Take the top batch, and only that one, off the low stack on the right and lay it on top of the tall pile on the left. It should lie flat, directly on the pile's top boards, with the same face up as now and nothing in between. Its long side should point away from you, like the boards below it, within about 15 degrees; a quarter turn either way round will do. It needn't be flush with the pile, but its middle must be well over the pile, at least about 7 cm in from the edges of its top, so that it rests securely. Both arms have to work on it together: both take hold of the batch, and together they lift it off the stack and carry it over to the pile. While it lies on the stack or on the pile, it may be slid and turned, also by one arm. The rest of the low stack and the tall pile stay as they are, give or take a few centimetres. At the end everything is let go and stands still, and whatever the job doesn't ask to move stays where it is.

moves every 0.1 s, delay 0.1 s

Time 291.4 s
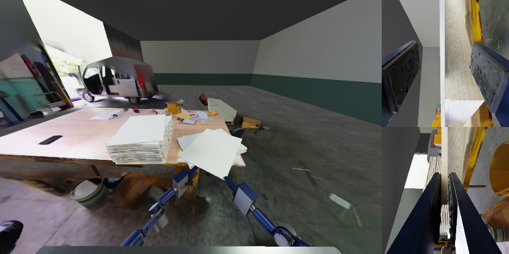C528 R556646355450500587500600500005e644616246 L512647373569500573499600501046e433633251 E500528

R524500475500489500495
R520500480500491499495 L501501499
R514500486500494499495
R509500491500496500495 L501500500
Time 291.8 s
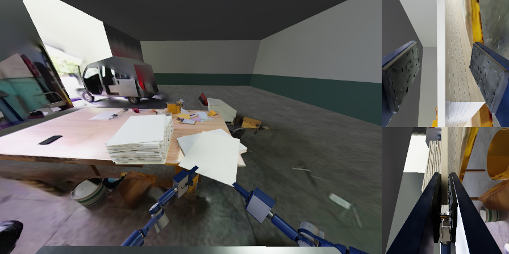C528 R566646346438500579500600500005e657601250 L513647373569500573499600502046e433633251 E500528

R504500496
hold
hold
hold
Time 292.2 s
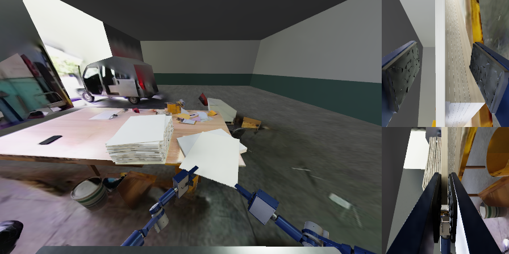C528 R567646344436500577500600500005e659599250 L513647373569500572499600501046e433633251 E500528

L501500501500499500460
L502498502500499500460
L502499501500500500477
L501500501500500500494
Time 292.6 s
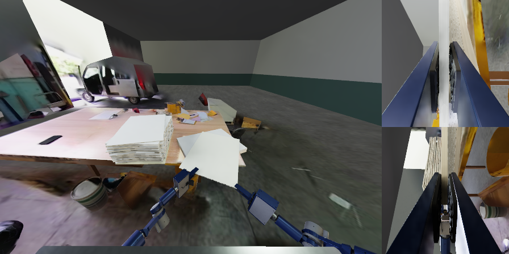C528 R567646344436500577500600500005e659599250 L513646373568500573499600501006e434632251 E500528

hold
hold
R500495500 L500496500
R500491500 L500492500
R499481500 L500482500
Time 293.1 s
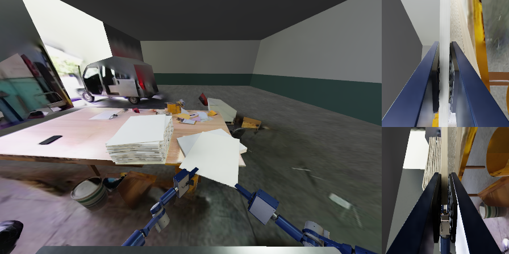C528 R567645344436501577500600499005e659597250 L513646373568500573500600500005e433633251 E500528

R499473501 L499474500
R495466502501498500495 L493467500501498501496
R491460503 L488461500502497501496
R486458505501496500495 L482460499502496501496
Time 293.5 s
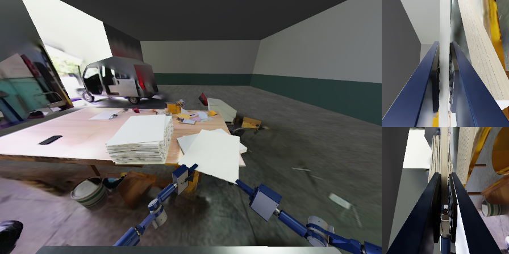C528 R566634344435501576500600498005e663591250 L512635373567501574500600499005e424634253 E500528

R483460506501495500495 L478461498501496502496
R481460508501495499495 L475460499501495502496e450494526
R480460509501494499495 L473460500501494501496
R479459510501494500495 L473460499502494501496
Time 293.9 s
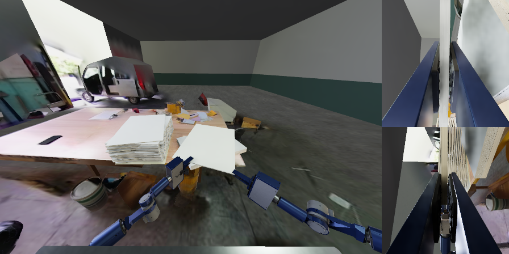C528 R559618347430501571500600498005e665584254 L502618372562501579500600498005e405634262 E500528

R479459510501495500495 L474460499502494501496
R482465509501495499495 L478465499501495501496
R484470508502496499495 L481470499501496502496
R489478506502497500495 L487479500501497502496
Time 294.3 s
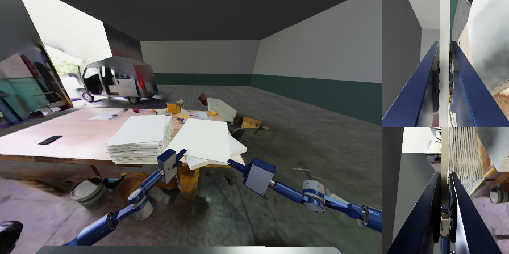C528 R551603351425502566500600498005e665578260 L493603372555501583500600498005e396630268 E500528

R493486503 L492485500
R497492502 L496493500e504502496
R499497500 L499497500e506504494
hold
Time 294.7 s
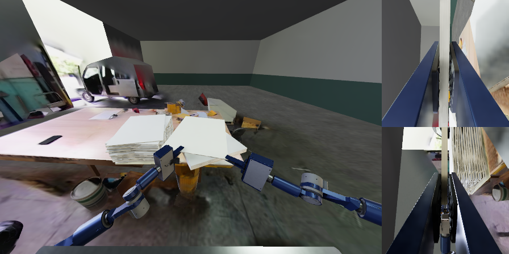C528 R548599352423501564500600498005e665577262 L490599372554502584500600498005e394629270 E500528

hold
L500498500
L500498500
hold
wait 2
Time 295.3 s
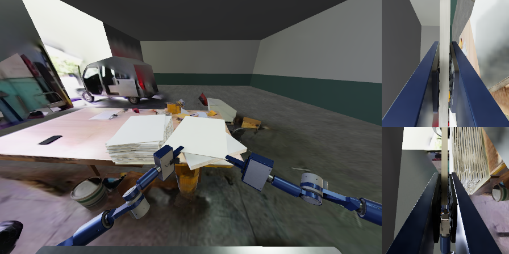C528 R548598352423501564500600498005e665577262 L490599372554501584500600499005e395629269 E500528

hold
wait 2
R494500502 L494500501501499500496
R488500503500499499495 L488500501
R476501506500497500496 L475501502500498500496
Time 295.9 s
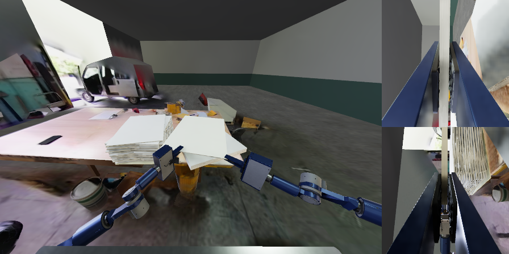C528 R547598353423501564500600499005e663578264 L488598372553501585500600500005e394630268 E500528

R466502509500496500495 L464502503500497500496
R456502511500496500495 L455503503500496500496e473499483
R450502512500496500495 L449503503499496500496
R448502512500495500495 L447503504499496499496
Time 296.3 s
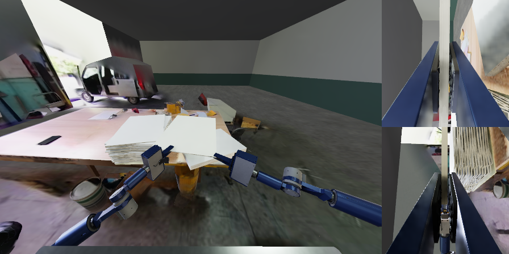C528 R531599357420501560500600499005e655584275 L472599373549501587499600500005e384629263 E500528

R448502513500495500495 L447503504500495499496
R448501513500495500495 L447503504500495499496
R448501512500495500495 L447503504499496500496
R448501513500496500495 L447503505499496500496
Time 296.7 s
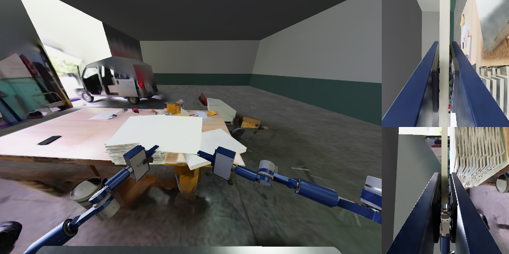C528 R510600363416501554500600499005e640588290 L449600375543500590499600500005e371626255 E500528

R448502513500496500495 L447503505500495499496
R447502514500495500495 L447503505500495499496
R447502514500495500495 L447503505499496499496
R447502513500495500495 L447503505499496499496
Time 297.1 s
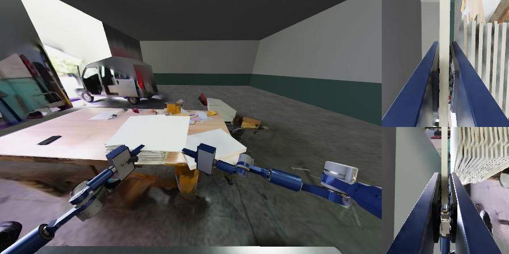C528 R488601369413500549500600500005e621585303 L427600377537500593499600500005e361621247 E500528

R448502513500495500495 L447503505499495499496
R450502513500496500495 L450504505499495499496
R453503513500496499495 L453505505500496499496
R464507509500497499495 L463508504500497499496
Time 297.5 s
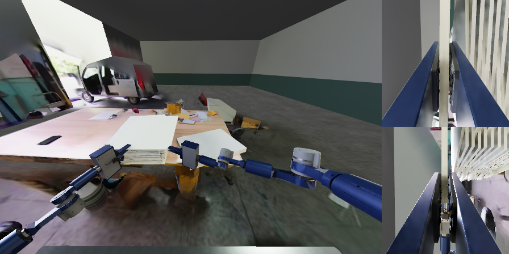C528 R467602375410500543500600499005e599577311 L405602380531500595499600500005e356617240 E500528

R474509506500498500495 L474510502
R486513503 L487512501
R495514501 L494513501
R498512499 L499511500
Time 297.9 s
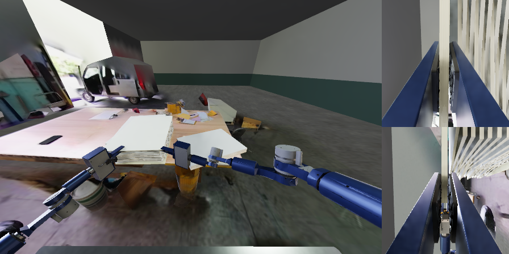C528 R458606378409500541500600500005e584575311 L396606380529500596499600500005e357617237 E500528

R500510500 L499508500
R500507501 L499505500
R500504501 L500504500
R501502501
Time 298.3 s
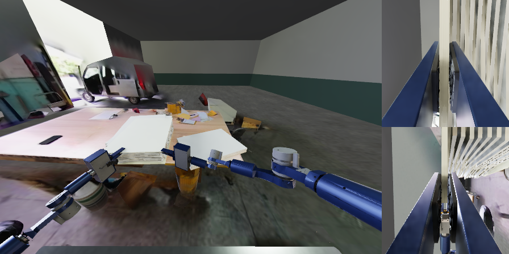C528 R458609378409500541500600500005e583577310 L396609380529500596499600500005e359620236 E500528

R501502501
hold
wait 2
R500501500499500500540 L499500500500499499540
R500501500499500500540 L500500500500499499540
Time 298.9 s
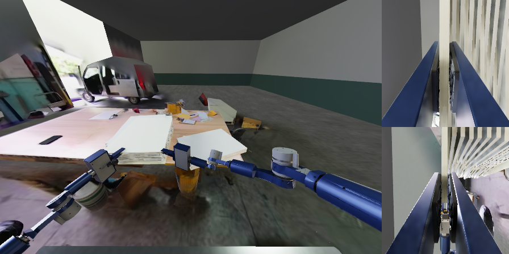C528 R458609378409500541500600500014e583577310 L396609380529500596497600501014e360620236 E500528

R500500500499500500523 L500500500499500497523
hold
hold
hold
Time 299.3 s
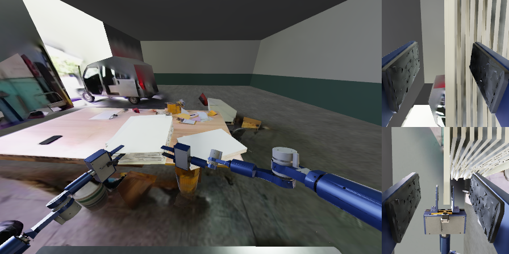C528 R458609378409500541500600500045e583577310 L396609380529499596497600501046e360620236 E500528

hold
R504500499 L498500495
R508500497 L497500490
R514500492 L494501479
R522501492 L491501471
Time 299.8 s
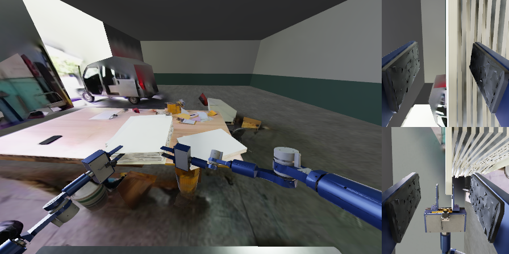C528 R459608376408500540500600500045e586577311 L395608377529499596498600502046e360620232 E500528

R524500491 L490502468
R525500491 L491502468
R519501494 L493502476
R512501496 L496502485
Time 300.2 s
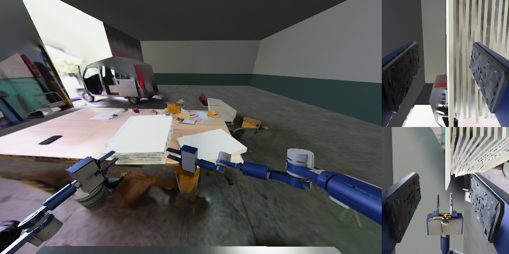C528 R468608372408500540500600500045e598579310 L391608365529499596497600502046e360618220 E500528

R505500498 L498501493
L499500498
hold
hold
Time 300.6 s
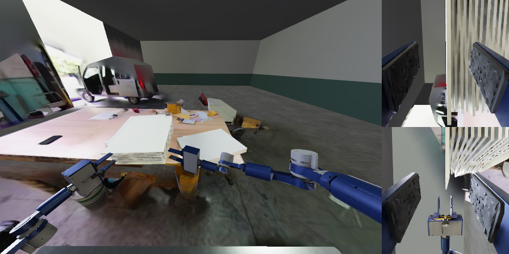C528 R470608371408500540500600500045e600579310 L390608362529499596498600502046e360617216 E500528

hold
hold
hold
hold
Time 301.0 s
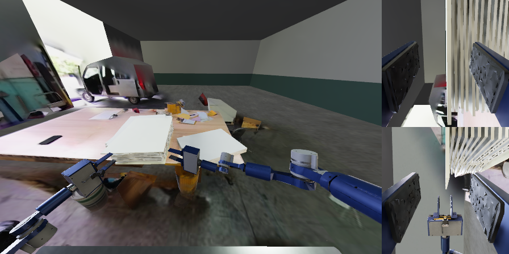C528 R470608371408500540500600500045e600579310 L390608362529499596498600502046e360617216 E500528

hold
hold
hold
hold
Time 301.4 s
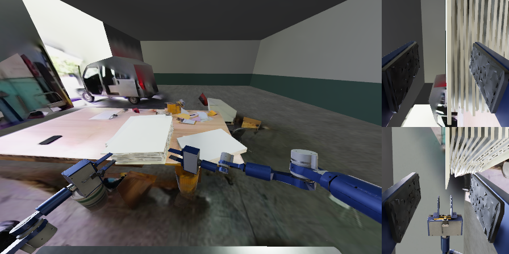C528 R470608371408500540500600500045e600579310 L390608362529499596498600502046e360617216 E500528

hold
hold
hold
hold
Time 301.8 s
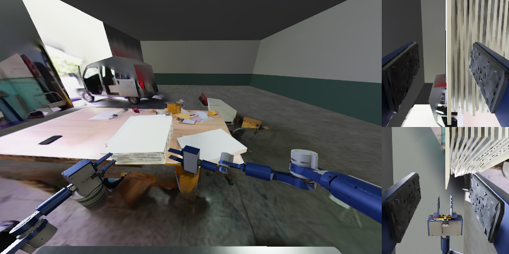C528 R470608371408500540500600500045e601579310 L390608362529499596498600502046e360617216 E500528

done
